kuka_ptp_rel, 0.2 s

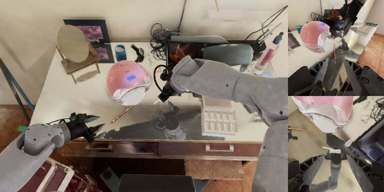R joints 7 -66 -34 -74 101 42 5, 533 -46 47, 24 26 -94, 75 -66 0, 57. L joints 123 -21 -98 -113 -47 13 -28, 384 225 72, 57 -62 -55, -73 -68 0, 39. Camera 13 5 860, 53 5 -84, 3 -100 -4

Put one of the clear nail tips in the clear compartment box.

R: PTP_REL {A1 -2.51, A2 -3.30, A3 -1.20, A4 5.07, A5 -3.40, A6 -1.67, A7 4.41}
R: GRIP(56.8)
L: GRIP(39.8)
